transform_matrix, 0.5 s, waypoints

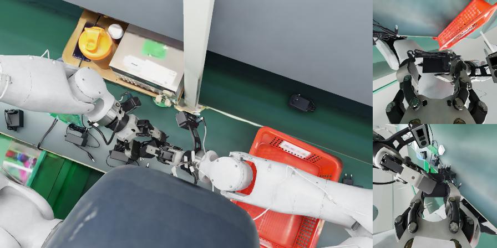R 232 98 195, 0 87 -50, 17 -49 -85, 45. L 238 110 194, -22 -74 -64, 63 -61 49, 86. Camera 192 -13 1002, 17 6 -98, 34 -94 0
right matrix: 0.985 0.170 0.001 0.232 0.084 -0.493 0.866 0.098 0.148 -0.853 -0.501 0.195; gripper: 0.045
left matrix: 0.747 0.627 -0.220 0.238 0.294 -0.609 -0.737 0.110 -0.596 0.486 -0.640 0.194; gripper: 0.086

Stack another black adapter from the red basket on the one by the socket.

right matrix: 0.985 0.171 0.001 0.232 0.085 -0.492 0.866 0.098 0.149 -0.853 -0.500 0.195; gripper: 0.000
left matrix: 0.746 0.628 -0.222 0.236 0.294 -0.609 -0.737 0.108 -0.598 0.484 -0.639 0.192; gripper: 0.024
